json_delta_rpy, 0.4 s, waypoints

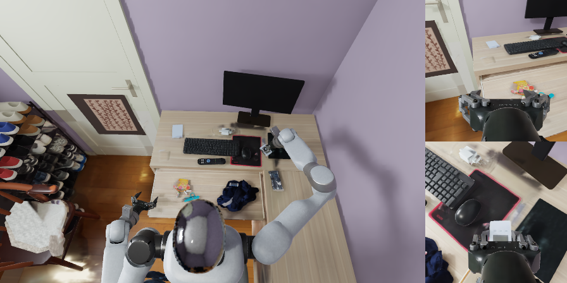R 646 -356 152, 29 21 -93, 56 -83 -1, 54. L 305 346 202, 80 -20 -57, -25 -97 -2, 102. Camera -100 -45 1422, 53 3 -85, 2 -100 -2

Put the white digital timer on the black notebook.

{"right": {"position": {"x": 54.0, "y": -94.3, "z": 0.0}, "rotation": {"roll": -0.4, "pitch": -0.1, "yaw": -16.6}, "grip": 0.13}}
